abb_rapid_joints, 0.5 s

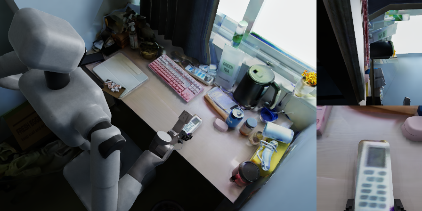R joints -37 27 8 -131 31 45 -10, 354 -287 42, 72 6 -69, 7 -100 -1, 56. L joints 57 43 10 -98 -104 4 -57, 206 231 29, 85 -53 2, -3 0 100, 2. Camera -50 -523 1039, 35 38 -86, 73 -68 0
T_ROB_R: MoveAbsJ [-36.8,27.3,7.7,-130.6,30.6,45.0,-10.2], vmax, fine, tool0;
T_ROB_R: g_MoveTo 55.9;
T_ROB_L: MoveAbsJ [57.4,43.0,9.7,-98.1,-104.1,3.7,-57.3], vmax, fine, tool0;
T_ROB_L: g_MoveTo 2.1;

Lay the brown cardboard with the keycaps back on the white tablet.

T_ROB_R: MoveAbsJ [-43.7,34.2,26.2,-119.8,33.8,37.0,7.3], vmax, fine, tool0;
T_ROB_R: g_MoveTo 14.7;
T_ROB_L: MoveAbsJ [54.2,39.2,8.8,-94.6,-104.4,3.8,-57.5], vmax, fine, tool0;
T_ROB_L: g_MoveTo 0.3;
